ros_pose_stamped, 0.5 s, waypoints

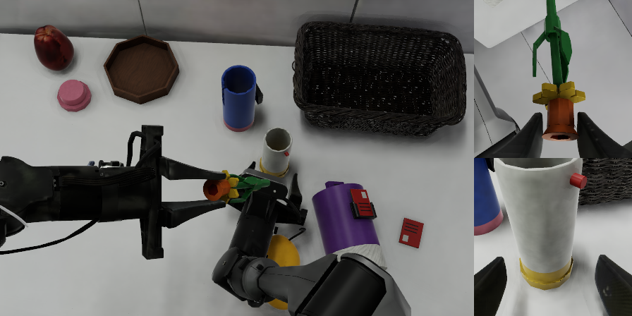R 397 -49 44, 90 -20 -39, -22 -98 -1, 69. L 248 29 347, 26 -90 -36, 86 5 50, 24. Camera 16 -16 951, 41 3 -91, 7 -100 0
right_pose: {position: {x: 0.3967, y: -0.0494, z: 0.0438}, orientation: {x: 0.828, y: -0.095, z: 0.550, w: 0.058}}
right_gripper: {position: 0.0689}
left_pose: {position: {x: 0.2481, y: 0.0287, z: 0.3466}, orientation: {x: 0.660, y: 0.495, z: -0.199, w: 0.529}}
left_gripper: {position: 0.0242}

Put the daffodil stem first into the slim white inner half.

right_pose: {position: {x: 0.4276, y: -0.0514, z: 0.0330}, orientation: {x: 0.825, y: -0.095, z: 0.554, w: 0.058}}
right_gripper: {position: 0.0702}
left_pose: {position: {x: 0.2483, y: 0.0289, z: 0.3465}, orientation: {x: 0.659, y: 0.496, z: -0.199, w: 0.529}}
left_gripper: {position: 0.0135}
